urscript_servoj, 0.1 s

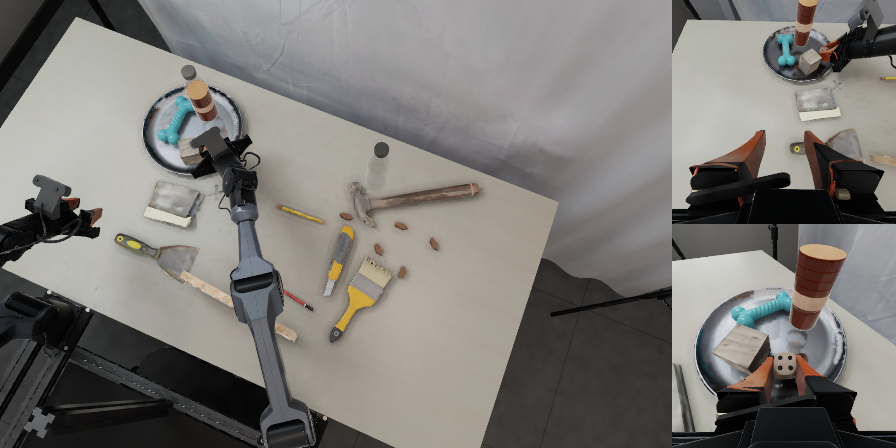R joints 29 161 -142 38 30 -47, 524 163 38, 44 67 -59, 85 -53 3, 26. L joints 0 54 -31 -4 37 5, 240 295 163, 61 -1 -80, -1 -100 1, 50. Camera 117 -346 1242, 27 12 -96, 40 -92 0
servoj([0.5046, 2.8147, -2.4747, 0.6597, 0.5175, -0.8193]) # right
rq_move(190) # right
servoj([-0.0083, 0.9348, -0.5480, -0.0711, 0.6393, 0.0792]) # left
rq_move(128) # left

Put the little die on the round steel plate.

servoj([0.5032, 2.8464, -2.4658, 0.7090, 0.4646, -0.8722]) # right
rq_move(255) # right
